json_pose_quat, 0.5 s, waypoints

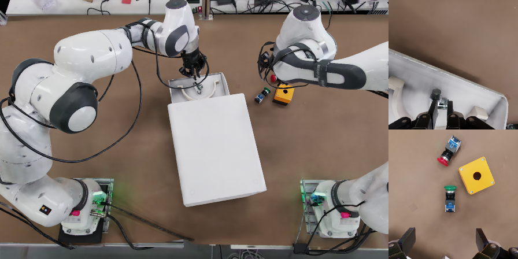R 466 -261 202, 0 0 -100, -70 -71 0, 84. L 514 45 146, -16 -16 -97, 59 -81 4, 14. Camera -43 38 1056, 32 2 -95, 0 -100 -2
{"right": {"position": [0.466, -0.261, 0.202], "rotation": [0.001, 0.925, -0.380, 0.000], "gripper": 0.084}, "left": {"position": [0.514, 0.045, 0.146], "rotation": [0.053, 0.945, 0.307, -0.102], "gripper": 0.014}}

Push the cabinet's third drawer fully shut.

{"right": {"position": [0.465, -0.261, 0.202], "rotation": [0.000, 0.925, -0.380, 0.001]}, "left": {"position": [0.570, 0.057, 0.142], "rotation": [0.166, 0.861, 0.405, -0.260], "gripper": 0.000}}
